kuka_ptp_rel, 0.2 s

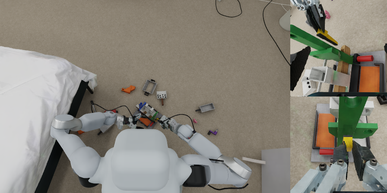R joints -64 36 -12 106 27 -18 -9, 342 -112 151, 44 55 -71, 78 -62 0, 12. L joints 7 -48 82 -79 13 -35 -8, 310 -18 153, -3 -91 -42, -68 32 -66, 100. Camera 43 -14 1495, 34 0 -94, 1 -100 0

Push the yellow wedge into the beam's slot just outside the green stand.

R: PTP_REL {A1 0.54, A2 0.96, A3 -0.48, A4 -1.17, A5 -0.54, A6 0.20, A7 -0.23}
R: GRIP(0.0)
L: PTP_REL {A1 -0.19, A2 -0.05, A3 0.31, A4 0.00, A5 -0.07, A6 0.03, A7 -0.15}
L: GRIP(101.0)
